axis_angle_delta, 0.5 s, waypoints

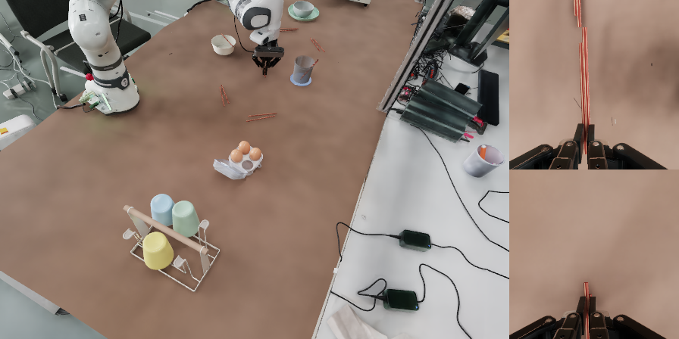R 424 -52 19, 0 -2 -100, -86 -51 1, 8. L 296 147 61, 0 0 -100, -86 -51 0, 8. Camera 848 -1139 871, -21 54 -82, 89 44 6

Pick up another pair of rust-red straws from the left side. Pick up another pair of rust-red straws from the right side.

right position: 0.2 0.6 -0.2; rotation: 0.84 0.29 -0.46 1.0; gripper: 0.7
left position: -0.1 0.0 -0.1; rotation: 0.03 0.96 0.28 0.3; gripper: 0.7
